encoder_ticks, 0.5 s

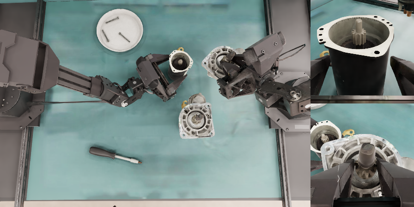R joints 19 -25 46 -56 66 100, 68 -186 212, 67 42 -62, 53 -85 0, 24. L joints -2 33 26 -40 -58 20, 99 -70 77, 53 -84 -14, -85 -53 0, 70. Camera -164 13 799, 19 -2 -98, 1 -100 2
2268,1769,2573,1415,2803,3183,24,2027,2428,2346,1589,1384,2274,70

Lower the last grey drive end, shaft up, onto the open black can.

2267,1789,2537,1416,2794,3150,0,2031,2420,2344,1589,1394,2283,20
